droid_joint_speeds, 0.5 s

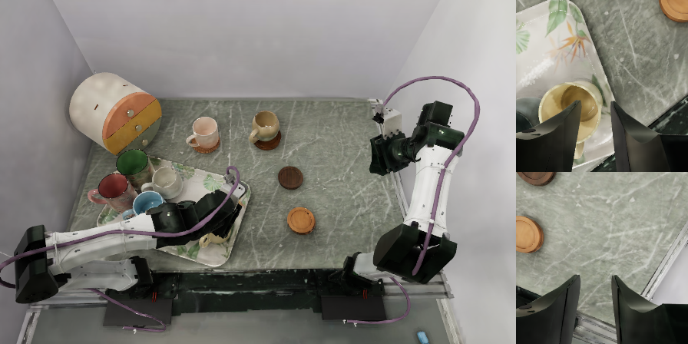R joints -23 80 87 -74 -26 -44, 276 -366 247, 50 26 -82, 45 -89 -1, 32. L joints -67 64 47 -30 -21 -20, 157 55 151, 58 -45 -68, -63 -78 -1, 30. Camera -177 5 958, 51 -4 -86, -2 -100 4

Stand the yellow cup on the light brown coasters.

[0.00, 0.00, 0.00, 0.00, 0.00, 0.00, 0.65, -0.01, 0.03, -0.22, 0.24, -0.01, -0.01, 0.68]
